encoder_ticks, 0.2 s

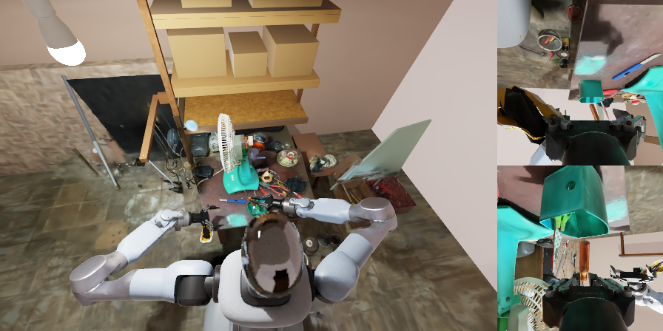R joints 30 41 -101 99 -104 -29 17, 471 16 160, 29 93 -23, -95 30 0, 17. L joints 51 -7 8 -106 126 10 -44, 377 181 140, 26 -87 -42, 96 29 1, 103. Camera -117 61 1216, 62 -2 -78, -1 -100 2
2387,2512,902,3179,860,1720,2237,17,2627,1968,2142,845,3480,2165,1546,103

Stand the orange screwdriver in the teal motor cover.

2361,2527,902,3153,855,1701,2235,0,2627,1968,2142,845,3480,2165,1546,103
